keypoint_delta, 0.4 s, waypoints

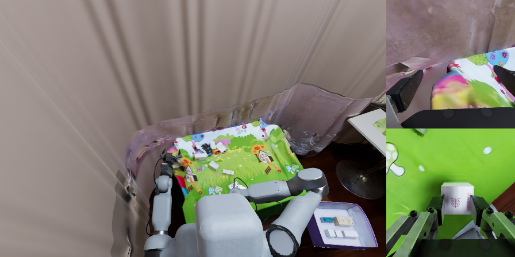R 222 1256 360, 8 99 12, 85 -1 -52, 36. L -177 1132 717, 8 26 96, 100 -1 -8, 100. Camera 1290, -2 78 62, 100 3 0

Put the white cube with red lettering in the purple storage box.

R553427509530499482469500517
